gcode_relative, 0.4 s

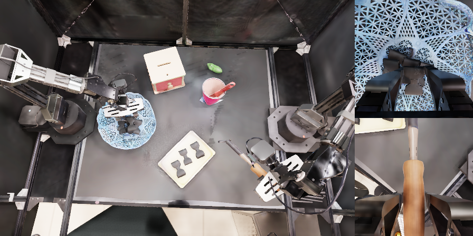R -227 -265 233, 15 5 -99, 65 -76 6, 29. L 17 218 48, -1 -5 -100, 25 -97 5, 32. Camera -298 9 964, 33 1 -94, 4 -100 0

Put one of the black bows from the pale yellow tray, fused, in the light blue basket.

T1 G91 G1 X0.0 Y0.0 Z0.0 A0.0 B0.0 C0.0 S0.0
T2 G91 G1 X0.5 Y0.5 Z-1.0 A0.1 B0.0 C-0.1 S15.4
